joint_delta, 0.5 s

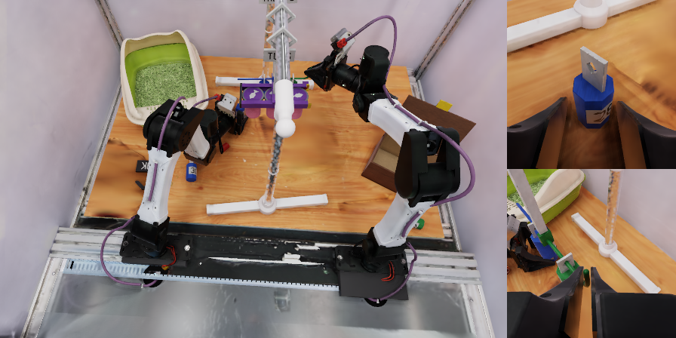R joints 10 102 72 22 -43 -7, 486 -105 248, 59 80 -11, 80 -60 1, 5. L joints -18 135 51 77 11 1, 490 108 19, 86 -49 -12, -50 -87 0, 54. Camera -193 27 921, 46 2 -89, 6 -100 1

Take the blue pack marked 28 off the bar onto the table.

R500500500500500500495 L503473466511508503501
